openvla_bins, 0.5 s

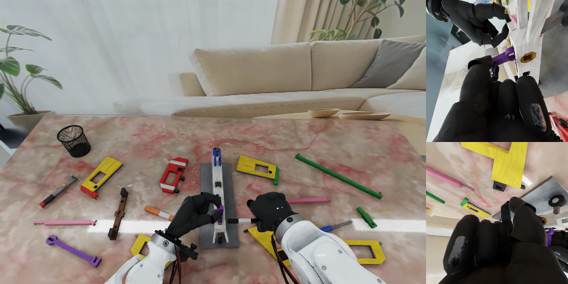R 122 217 642, -45 60 66, -3 73 -68, 8, tips 8 -148 182, 14 -152 176, -26 -133 97, -14 -131 88, 7 -125 77. L 19 172 603, 99 -9 -4, -3 -62 79, 11, tips -35 139 189, -30 143 180, -41 124 94, -31 126 85, -12 122 85. Camera 689, 1 -68 -73

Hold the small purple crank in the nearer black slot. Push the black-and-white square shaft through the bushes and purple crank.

120 127 128 128 128 128 0 128 128 128 128 128 128 128 128 128 128 128 128 128 128 128 126 136 137 130 140 120 0 128 128 128 128 128 128 128 128 128 128 128 128 128 128 128
